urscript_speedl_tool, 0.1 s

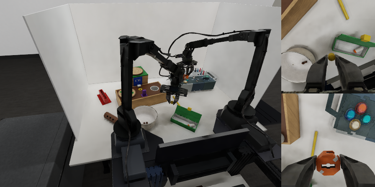R 313 477 860, 0 100 0, 91 0 42, 44. L 188 524 628, 3 100 7, 94 -1 -35, 16. Camera 664, 0 59 81, 100 0 0

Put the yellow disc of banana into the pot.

speedl(in_tool([0.000, 0.000, 0.000, 0.00, 0.00, 0.00]), a=5) # right
rq_move(255) # right
speedl(in_tool([0.102, -0.089, -0.057, -0.03, 0.02, -0.21]), a=5) # left
rq_move(220) # left
